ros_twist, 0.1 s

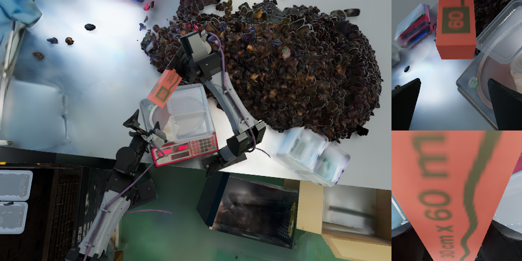R 386 -121 265, 54 17 -82, -62 -59 -53, 60. L 246 37 258, 73 -68 -10, -60 -57 -56, 87. Camera 12 10 1070, 16 -15 -98, -35 -93 9

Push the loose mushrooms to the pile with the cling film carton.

right_twist: {linear: {x: 0.000, y: 0.000, z: 0.000}, angular: {x: 0.00, y: 0.00, z: 0.00}}
right_gripper: {position: 0.019}
left_twist: {linear: {x: 0.000, y: 0.000, z: 0.000}, angular: {x: 0.00, y: 0.00, z: 0.00}}
left_gripper: {position: 0.087}
